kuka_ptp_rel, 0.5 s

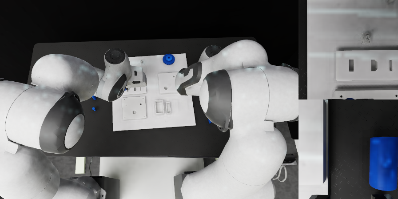R joints 1 18 -4 -146 5 163 35, 440 -277 66, -3 1 -100, 5 -100 -1, 34. L joints -17 16 -5 -143 5 160 17, 437 66 97, 2 0 -100, 2 -100 0, 11. Camera 15 -39 1057, 35 0 -94, -4 -100 -1

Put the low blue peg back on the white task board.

R: PTP_REL {A1 -4.62, A2 -1.34, A3 0.18, A4 -6.33, A5 0.93, A6 5.30, A7 -5.88}
R: GRIP(34.2)
L: PTP_REL {A1 -4.29, A2 10.58, A3 0.72, A4 15.34, A5 0.53, A6 -5.00, A7 -3.59}
L: GRIP(0.0)
